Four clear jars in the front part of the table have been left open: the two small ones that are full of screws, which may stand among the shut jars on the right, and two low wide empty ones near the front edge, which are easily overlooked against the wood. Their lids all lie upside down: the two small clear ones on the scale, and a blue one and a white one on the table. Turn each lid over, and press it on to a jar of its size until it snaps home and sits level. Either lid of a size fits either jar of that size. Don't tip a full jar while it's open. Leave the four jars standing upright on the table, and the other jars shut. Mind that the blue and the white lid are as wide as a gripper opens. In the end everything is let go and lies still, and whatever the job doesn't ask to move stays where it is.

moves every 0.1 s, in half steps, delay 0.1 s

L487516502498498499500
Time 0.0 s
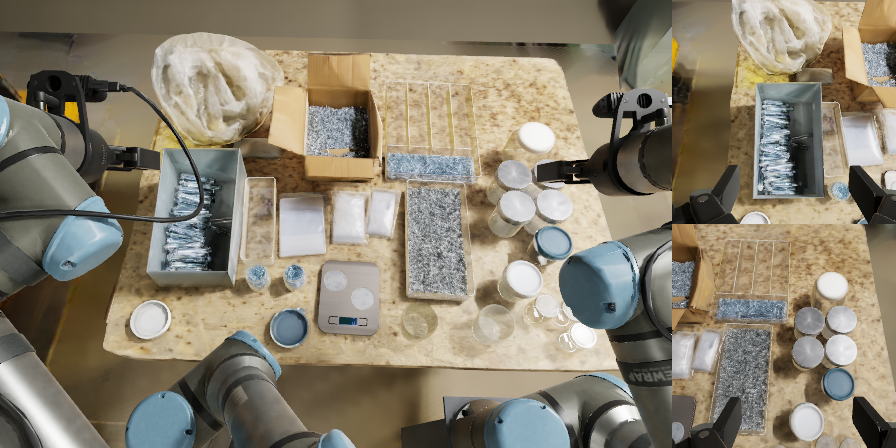C563 R598650346502588547600498499088 L420645349501587550600500498088

L453562504491492501500
L404630499483486501500
L367696484473480500500
L355742455467474498500
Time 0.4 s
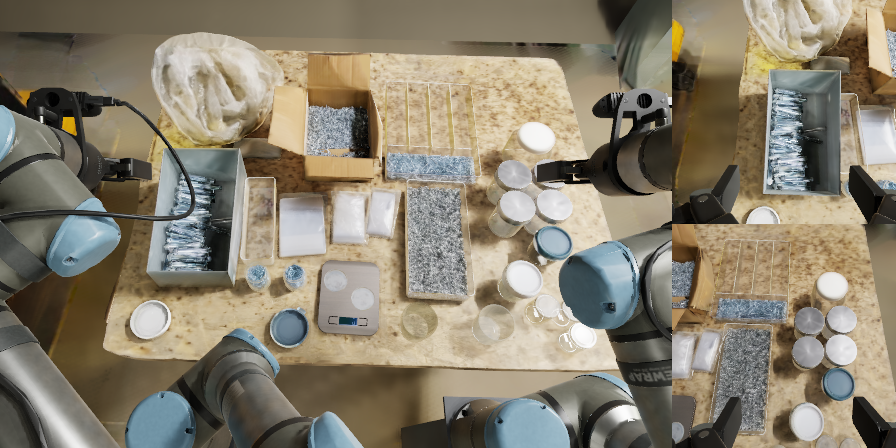C563 R598650346502588547600498499088 L409659349498590544600500503088

L365770422461472496500
L421678438475482499500
L441676419474484496500
L459686395473482494500
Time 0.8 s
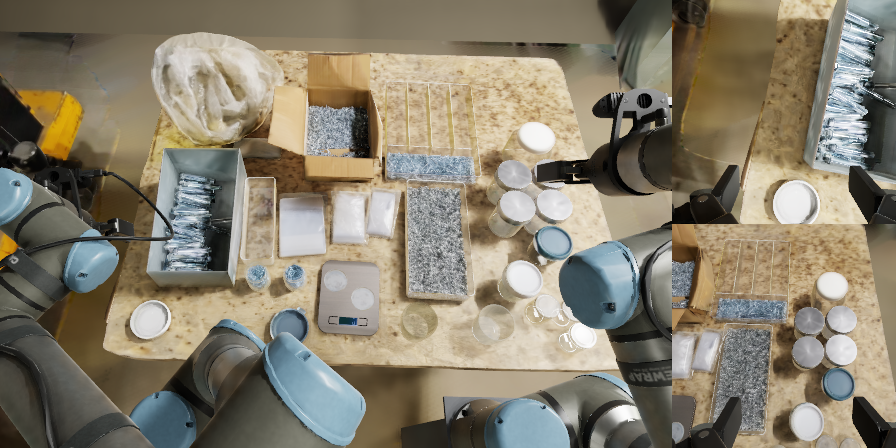C563 R598650346502588547600498499088 L389700338495597525598501517088

L468740354464476489500
L500692364469480490500
L518642388475486492500
L520584429485492495500
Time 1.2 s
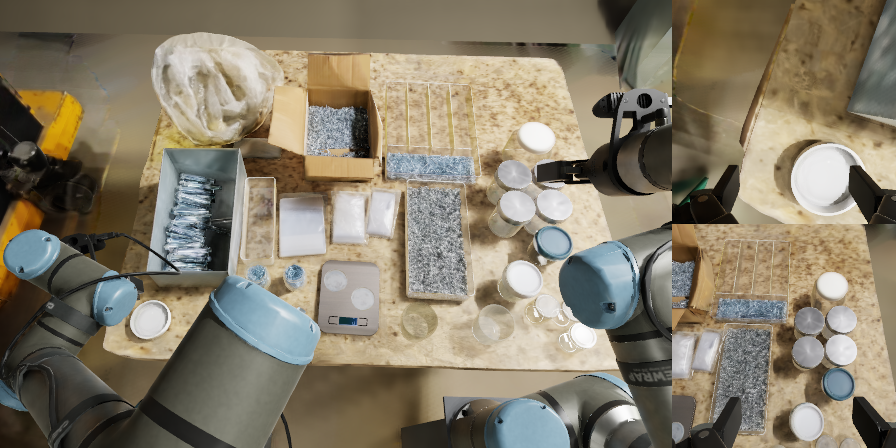C563 R598650346502588547600498499088 L385736315498600505596500530088

L510536468492496498500
L502508492
hold
hold
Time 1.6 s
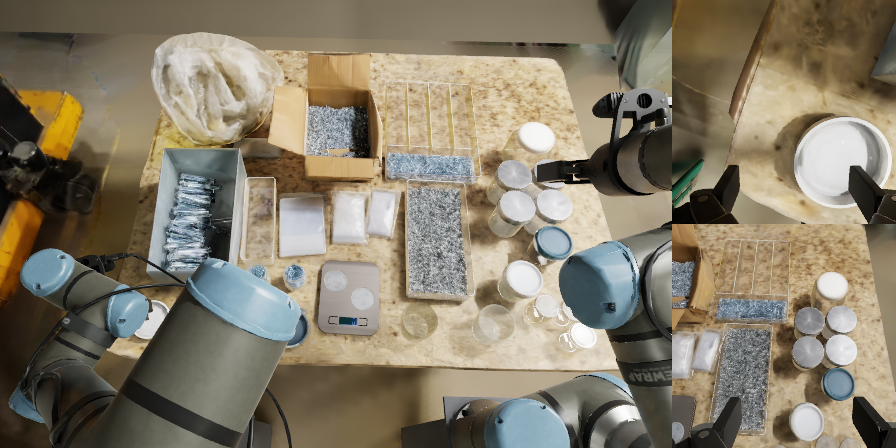C563 R598650346502588547600498499088 L387743309500600500595500532088

hold
L500504500500500500460
L502508501500500500460
L502510501500500500460
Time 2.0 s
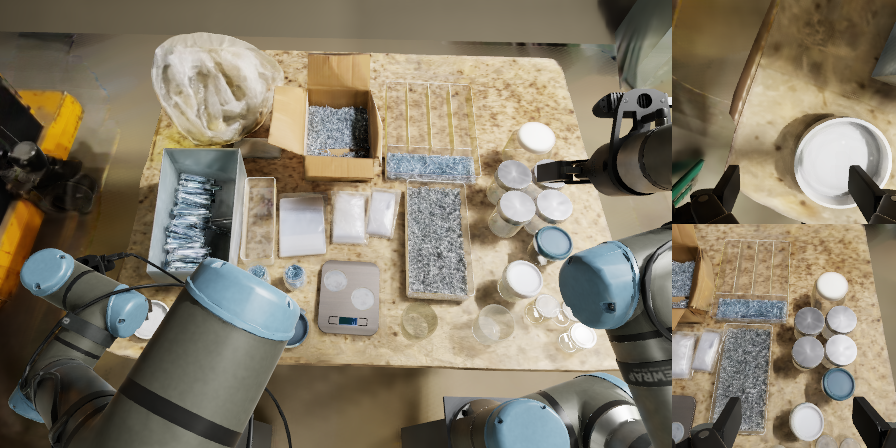C563 R598650346502588547600498499088 L387744309500600500595500532079

L504510499501500498460
L504510499501500498469
L504510499500500500477
L504510499500500500489
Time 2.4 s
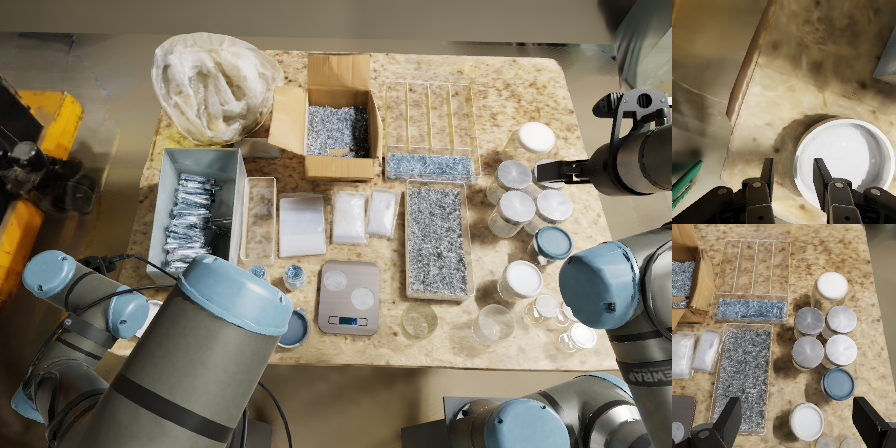C563 R598650346502588547600498499088 L387745309500600500595500532031

L503508499
L503508499
L500508500
L502508501
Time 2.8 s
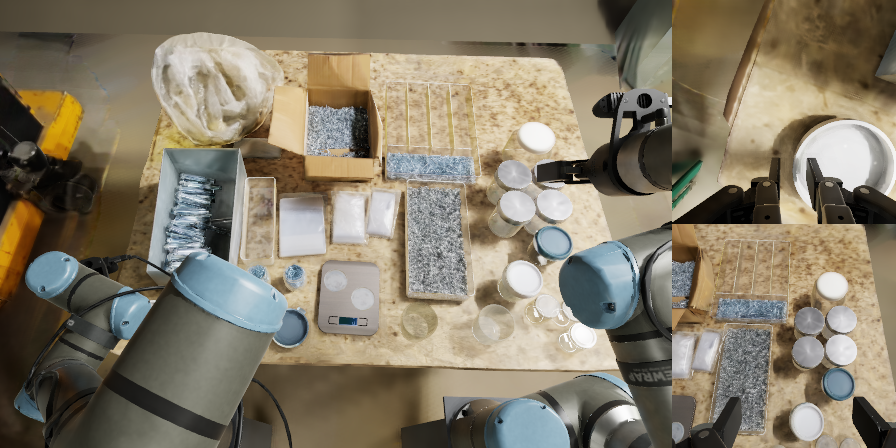C563 R598650346502588547600498499088 L388746309500600500595500532025

L502506501
L503506499
L503506499
L502508501
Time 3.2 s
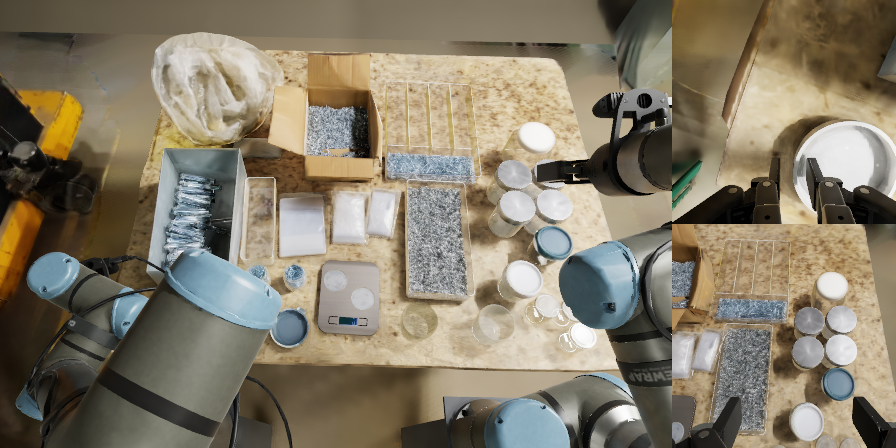C563 R598650346502588547600498499088 L388747309500600500595500532025

L502508501
L502508501
L503506499
L500504500
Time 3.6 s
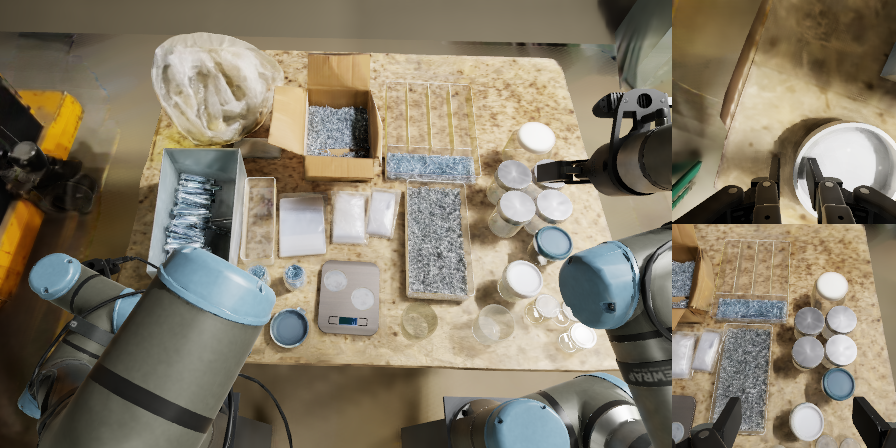C563 R598650346502588547600498499088 L388748309500600500595500532025

L503502499
L500502500
hold
hold
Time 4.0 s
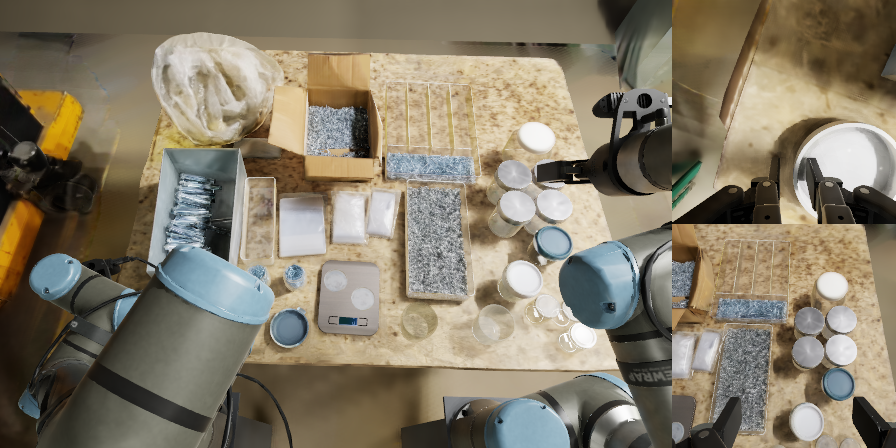C563 R598650346502588547600498499088 L388749309500600500595500532025

hold
hold
L502500501500500500476
L500500500500500500476
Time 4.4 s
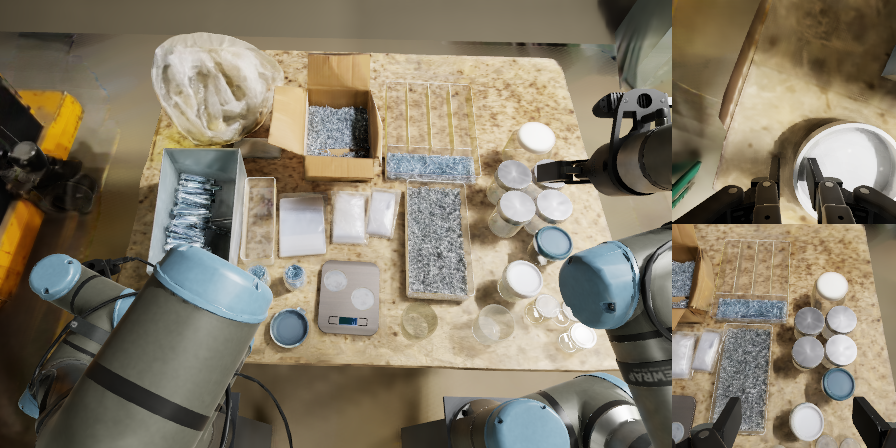C563 R598650346502588547600498499088 L388749309500600500595500532025

L500500500500500500476
L500502500500500500492
hold
L502500501
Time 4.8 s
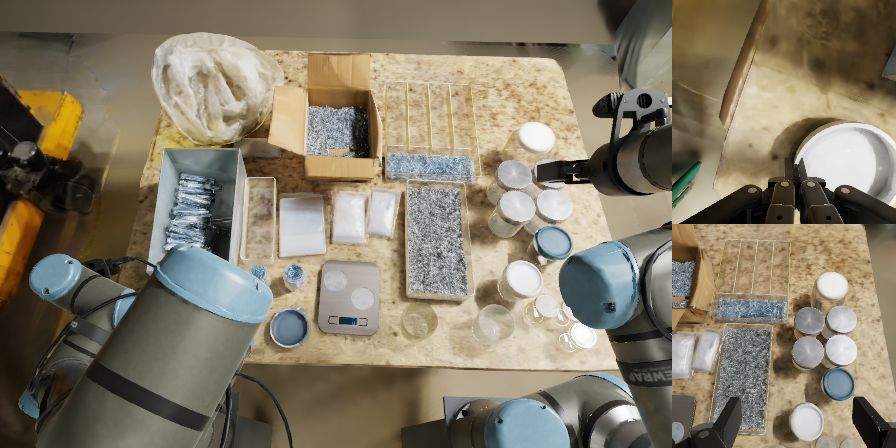C563 R598650346502588547600498499088 L388749309500600500595500532003

L500490500
L497462501
L491424503
L493398502
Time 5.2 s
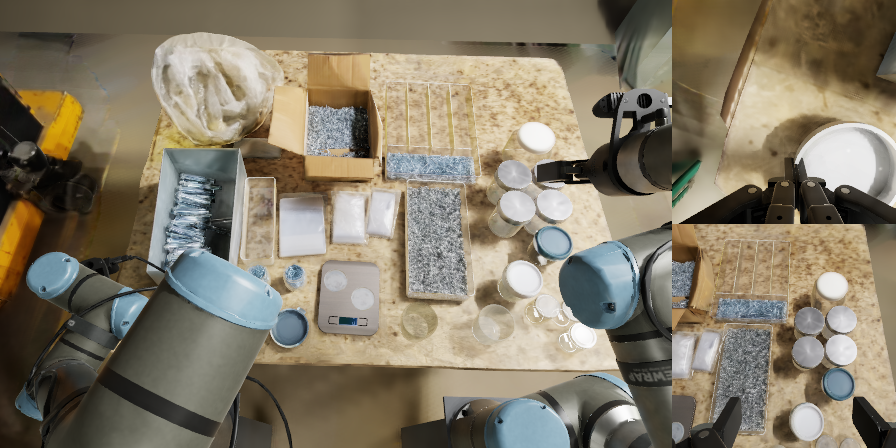C563 R598650346502588547600498499088 L387743309501600500595499532003

L500398500
L505426497
L503462499
L500490500
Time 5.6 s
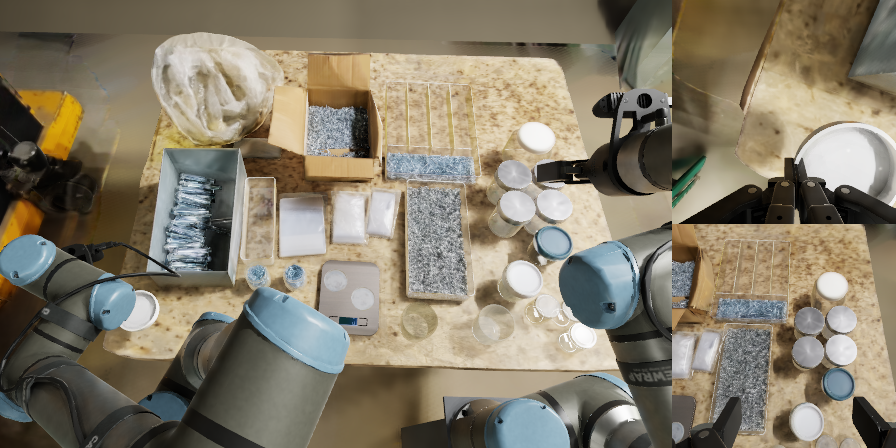C563 R598650346502588547600498499088 L388730309500600500595500532003

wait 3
L502498501
L513500504499500496498
L529504507498500487498
L545506512496500480498
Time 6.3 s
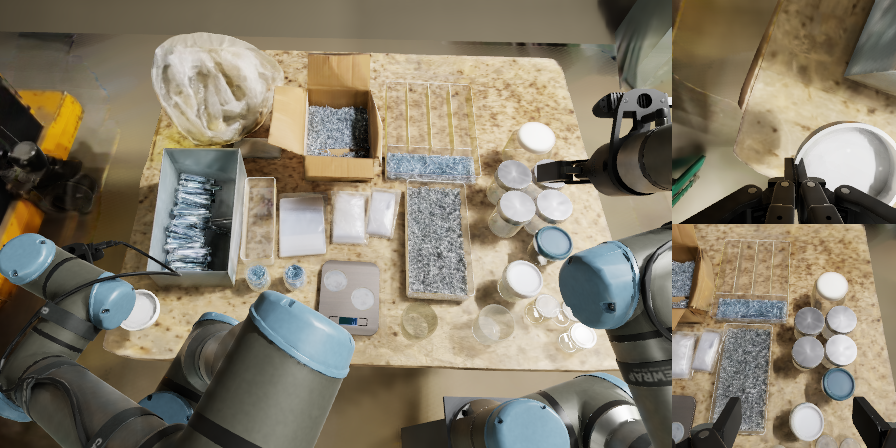C563 R598650346502588547600498499088 L389729309502600500595498532003

L559504512494502473498
L574502512493502469498
L586498512491500462498
L600492510488498458498
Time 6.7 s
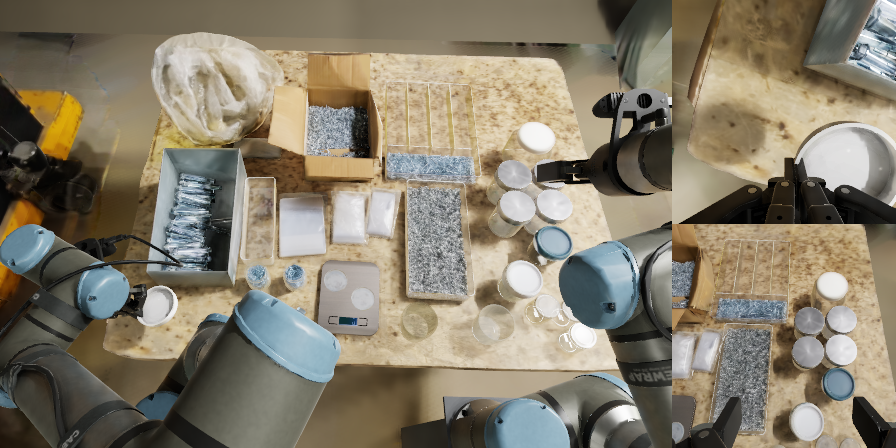C563 R598650346502588547600498499088 L401730311520598496593483532003

L609482507483498455498
L616472503479498452498
L620460499474498450498
L621446496470496449498
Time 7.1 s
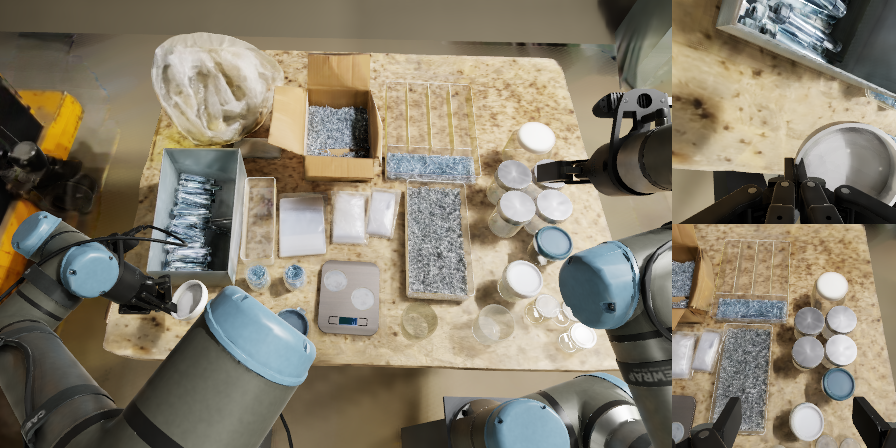C563 R598650346502588547600498499088 L421726312547587486584460536003

L620434491465496449498
L619422489461494450498
L612410489456496453498
L605398491452496454498
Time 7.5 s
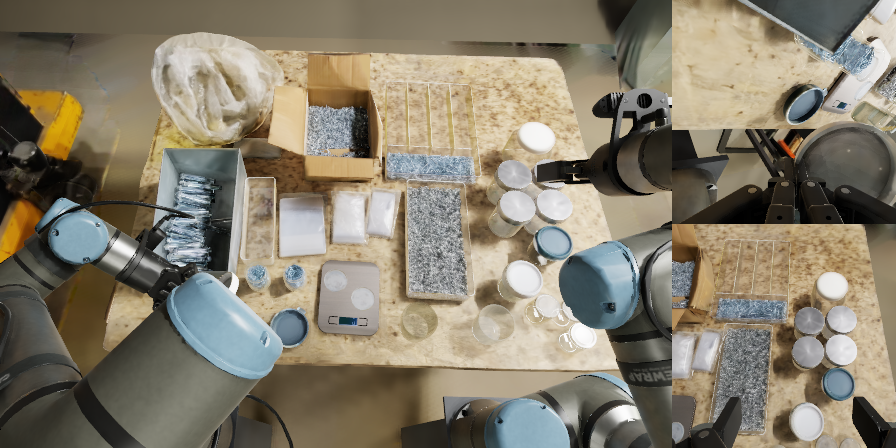C563 R598650346502588547600498499088 L443714310572562470567445550003

L594390494449498457498
L585386497445498460498
L575384502444498466498
L567382508442498470498
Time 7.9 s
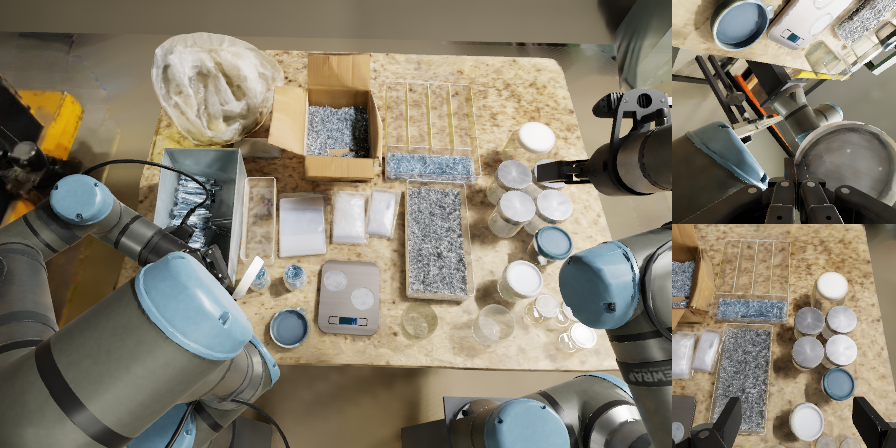C563 R598650346502588547600498499088 L460694309586528457552449569003

L558384514444500472498
L548390519445502475498
L543400524446502479498
L535408528448504484498
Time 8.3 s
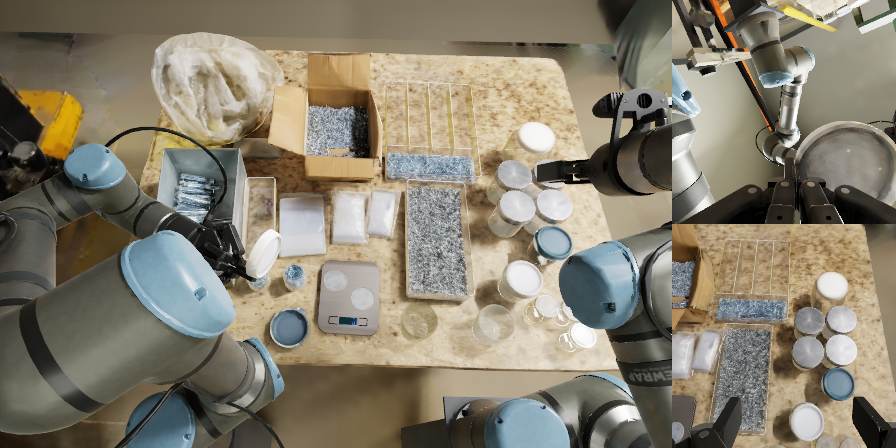C563 R598650346502588547600498499088 L470673312588496452544468584003

L530418530452504487498
L524430531457504489498
L520442529465504491498
L518454524473504494498
